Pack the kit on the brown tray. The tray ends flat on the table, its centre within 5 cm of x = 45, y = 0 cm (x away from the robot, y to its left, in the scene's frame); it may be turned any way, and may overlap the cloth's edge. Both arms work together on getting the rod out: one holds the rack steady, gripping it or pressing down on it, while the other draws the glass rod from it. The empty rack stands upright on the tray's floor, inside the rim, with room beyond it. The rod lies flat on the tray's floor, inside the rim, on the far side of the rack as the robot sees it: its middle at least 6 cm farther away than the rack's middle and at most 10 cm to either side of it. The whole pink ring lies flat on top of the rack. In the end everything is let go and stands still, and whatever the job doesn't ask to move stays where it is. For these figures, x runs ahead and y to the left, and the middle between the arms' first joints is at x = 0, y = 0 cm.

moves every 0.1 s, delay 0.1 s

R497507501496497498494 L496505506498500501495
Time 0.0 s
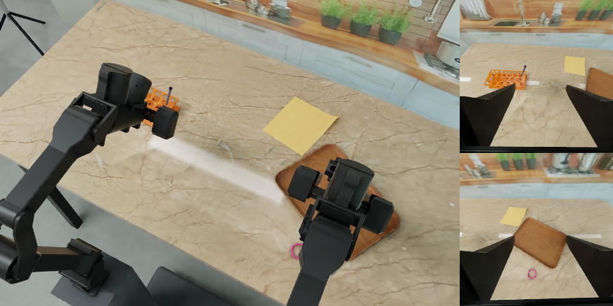C559 R555693346530563572591503460087 L456693400533565568591497458086

R494515502492493496494 L492509512496500502500
R489530503485487491486 L482519526492500505489
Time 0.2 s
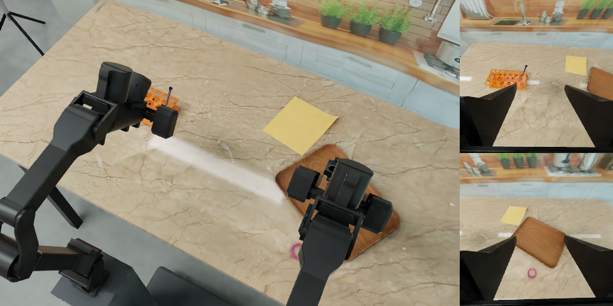C559 R554694346529565570592501462080 L455695401532566568591498459080

R485540503479482488488 L476527536488501507491
R483544504476479486482 L471534543485501509483
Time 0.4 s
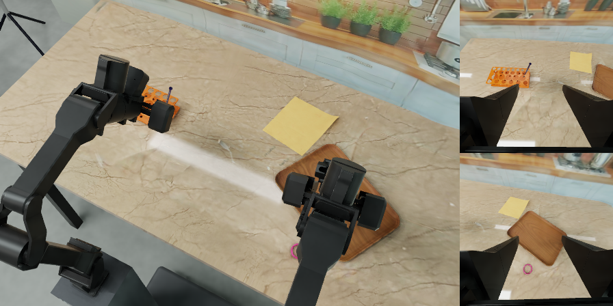C559 R552701346527571566595490472067 L451699407530572563591498459070

R484543504476479486493 L469535545485501509491
R484544504476479486481 L468535546484501509481
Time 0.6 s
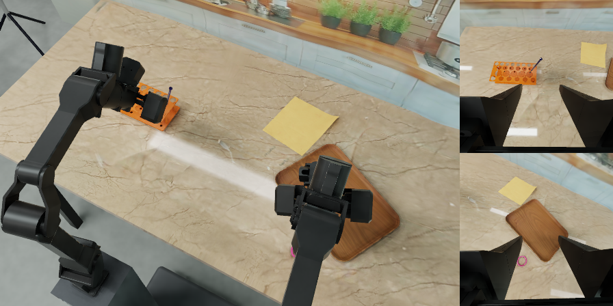C559 R549709347525578557597477489054 L444707415526580554591499458056

R484544503475479486493 L468535546484501509494
R485546504475479486480 L470536544485501509481
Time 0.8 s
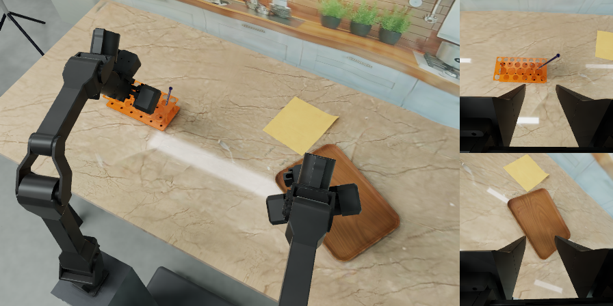C559 R546718347525585547594468508041 L438715424521587544591500457044

R486549505476479486493 L471537543485501508495
R491551507480482488485 L477539538488501506486
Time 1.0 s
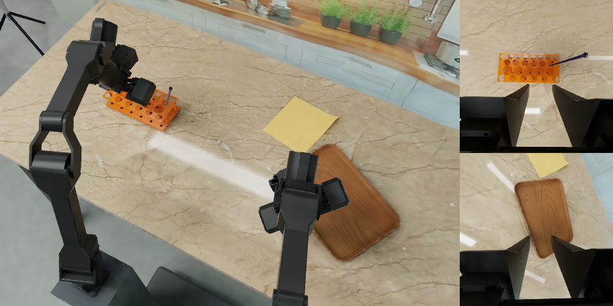C559 R543727348528589536588462528028 L432723433517593534590499457031

R497551508483485490500 L483541533491500505500
R502537507491492494494 L493534522495500503495
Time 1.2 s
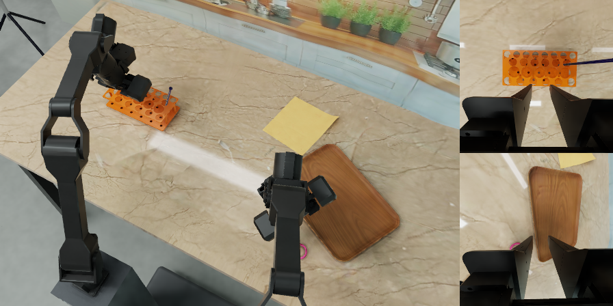C559 R542737349531591527580460544020 L427731440513596526590500456024

R504523505496497497500 L499523512498500502505
R503510503 L501510505
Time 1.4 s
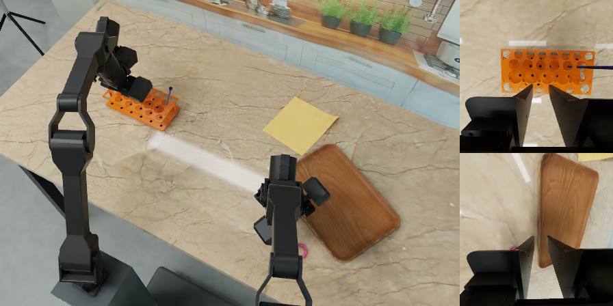C559 R543744350533591523576459550020 L425738443511597523590500456025

R501503501 L499503502
hold
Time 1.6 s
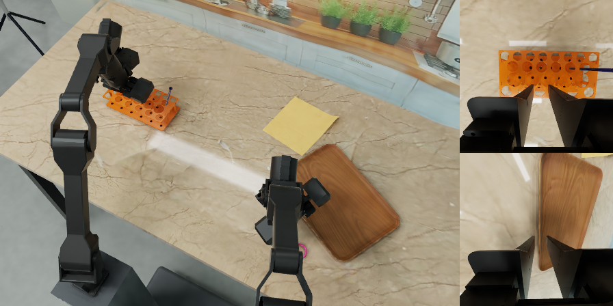C559 R543746350534591523576459550019 L426740444511597522590500456024

hold
hold
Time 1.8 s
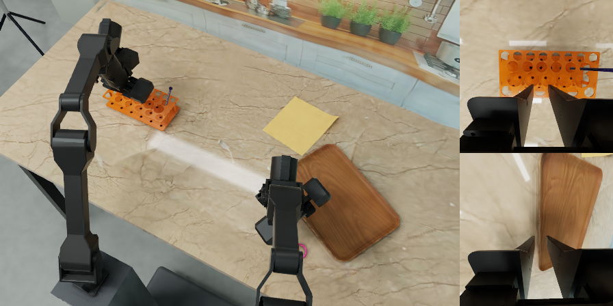C559 R543746350534591523576459550019 L426740444511597522590500456024

hold
R502507503 L502508503
R505514505 L503516506
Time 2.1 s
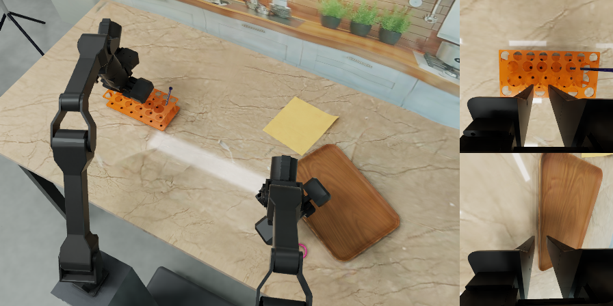C559 R544746351534591523576459550019 L426741444511597523590500456024

R509521505500499501500 L504519506
R510523506 L503518505
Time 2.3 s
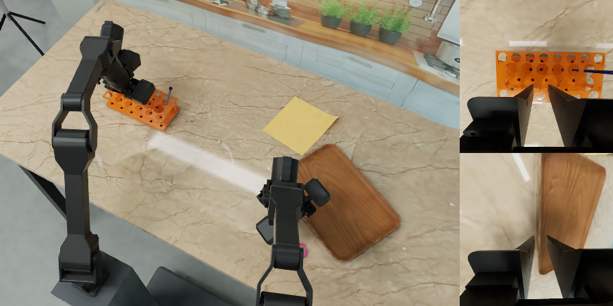C559 R545749351534591523576459550019 L426744445511597523590500456024

R507519505 L502514504
R504512503 L502511503
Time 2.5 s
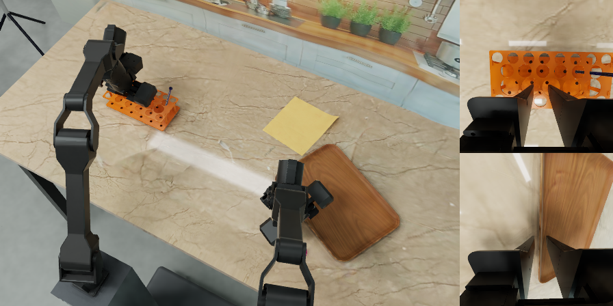C559 R547755353533592523576460551019 L427748446511597523590500456024

R502506501 L501506502
R501502500 L500501501
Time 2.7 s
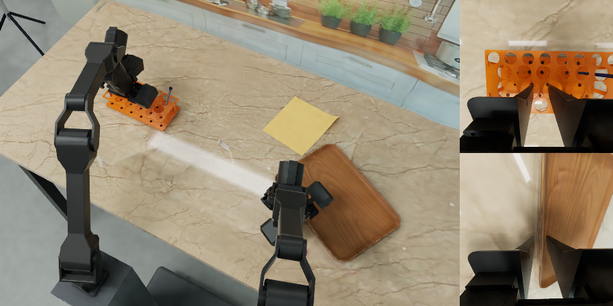C559 R547756353533592523576460551019 L427749447511597523590500456024

R500501500500500500481 L500500500501501499476
R500501500501501500481 L500500500501500500476
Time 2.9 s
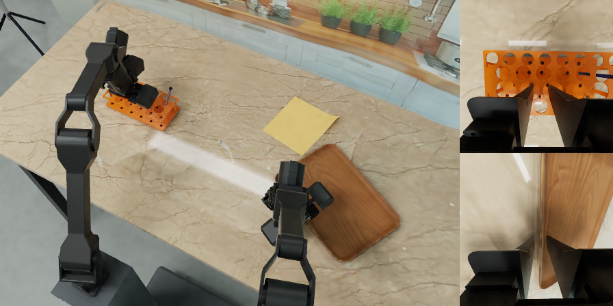C559 R548756353533592523576460551012 L427749447511597523590500456018

R499500500501500500494 L499500500500500500488
R499501499500500500495 L500500500500500500490
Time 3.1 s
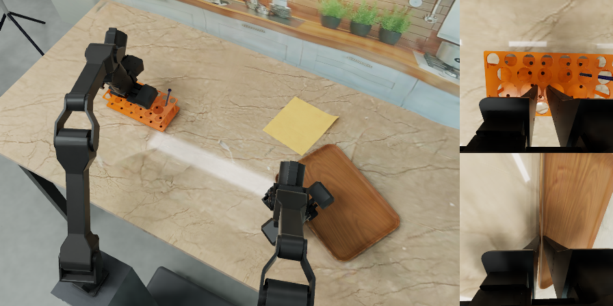C559 R548756353533591524576459550005 L427749447511597523590500456010

R499501500500500500495 L500501500500500500490
R500500500500500500495 L500501500500500500490
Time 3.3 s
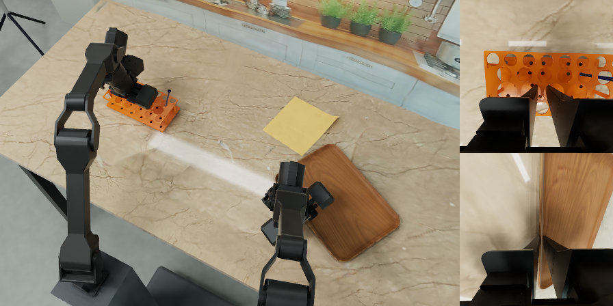C559 R548756353533591524576459550005 L427749447511597523590500456010

hold
hold
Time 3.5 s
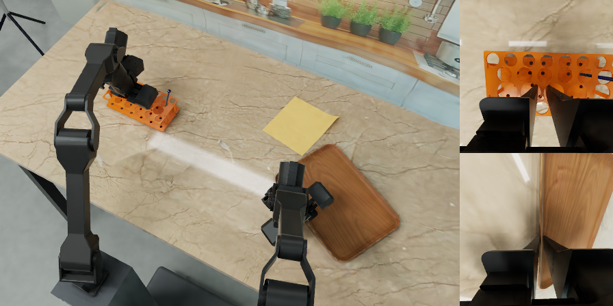C559 R548756353533591524576459550005 L427749447511597523590500456010

hold
R504497494500495500495
R509494488500490499495
R515495480499483499495
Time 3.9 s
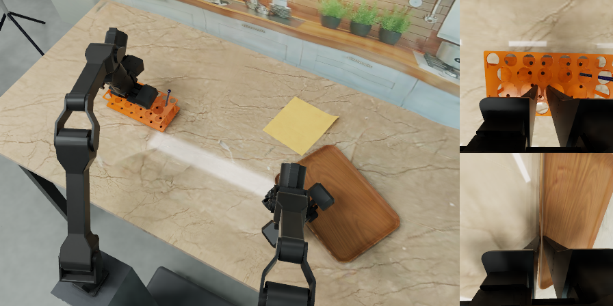C559 R548755351532592525574460553005 L427749447511597523590500456010

R518496477500479499495
R517498477500476499496
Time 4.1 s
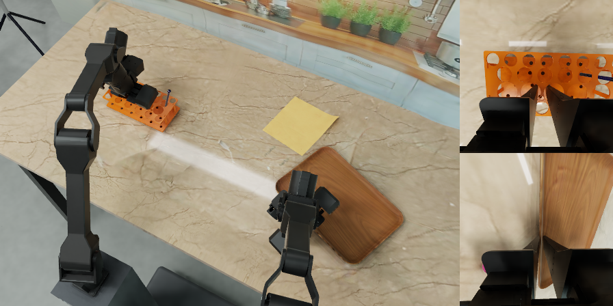C559 R553754346527592529565460565004 L427749447511597523590500456010

R515499480500476499496
R506499488500476499496
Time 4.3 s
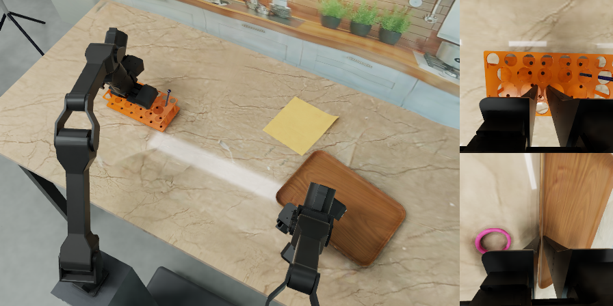C559 R556754343524592532556460573004 L427749447511597523590500456010

R498499494501476499496
R481498505501482499496
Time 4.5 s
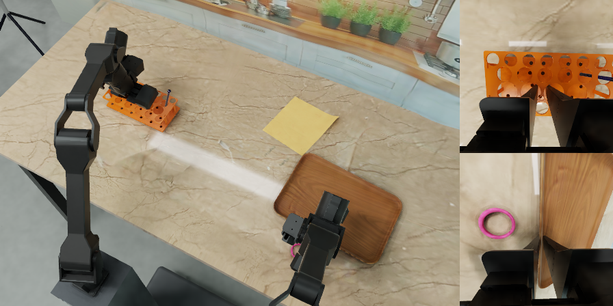C559 R557755340516592536540460582004 L427749447511597523590500456010

R469498513501488499496
R462498518500494500496
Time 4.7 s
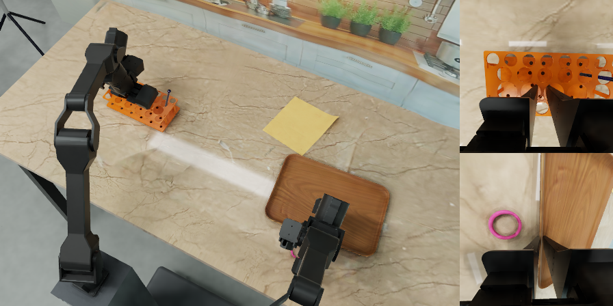C559 R553754342513592538533460586004 L427749447511597523590500456010

R464499518
R463498519
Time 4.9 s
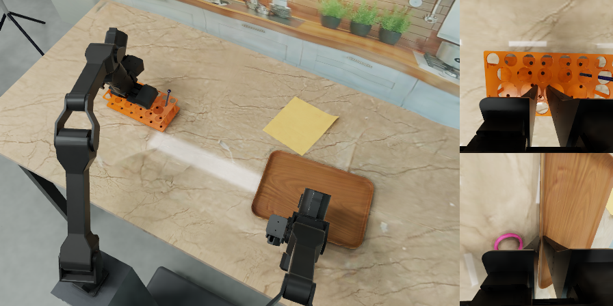C559 R545754345512592538530460587004 L427749447511597523590500456010

R463498518501501500496
R463498518
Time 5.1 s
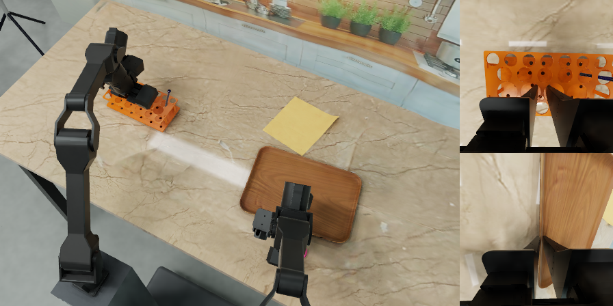C559 R537754349512592538530460587004 L427749447511597523590500456010

R463498518501502500496
R462498517501503501496
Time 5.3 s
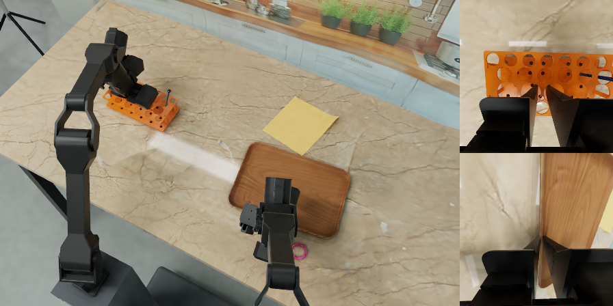C559 R530755352512592538530460586004 L427749447511597523590500456010

R463497517501503501496
R463497516501503500496
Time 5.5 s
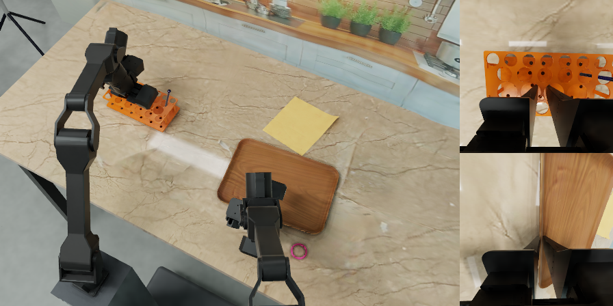C559 R522755355513592538532460586004 L427749447511597523590500456010

R462497515500503500496
R468498512
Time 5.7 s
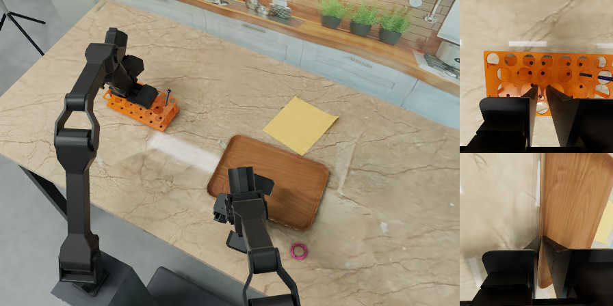C559 R514754358514592538534460585004 L427749447511597523590500456010

R477498509
R489499505
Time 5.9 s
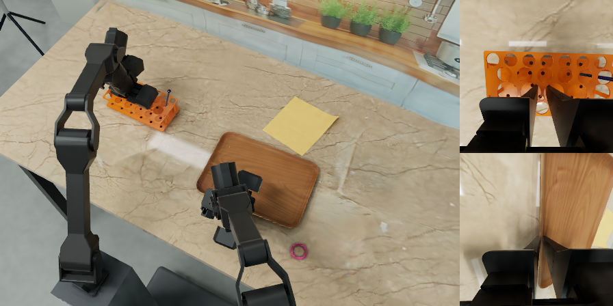C559 R508754359514592537535460585004 L427749447511597523590500456010

R496498503
R500498501
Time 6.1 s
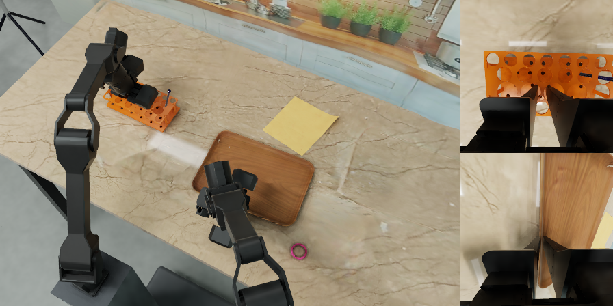C559 R506754360514592537535460585004 L427749447511597523590500456010

R501498502
R501498502
R501498501
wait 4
R500500501501501500515
R500500500500501500515
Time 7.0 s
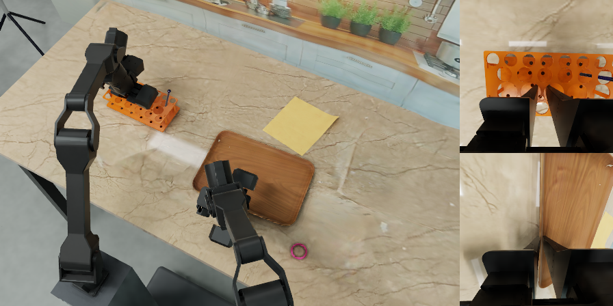C559 R507754360514592538535460585004 L427749447511597523590500456010

R500500500500500500514
hold
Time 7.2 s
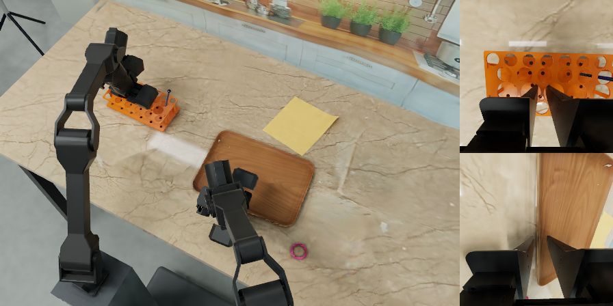C559 R507754361515591538535460584021 L427749447511597523590500456010

R498493496
R497486493
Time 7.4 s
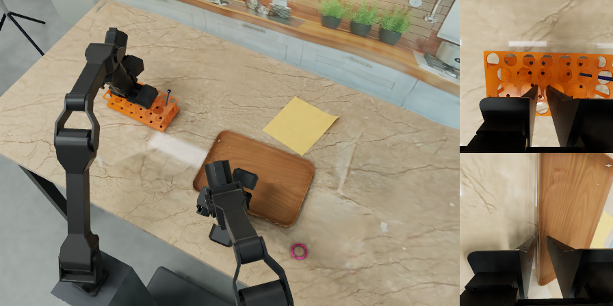C559 R507753360514591538535460584020 L427749447511597523590500456010

R486480508505502510500
R476477526511504521500
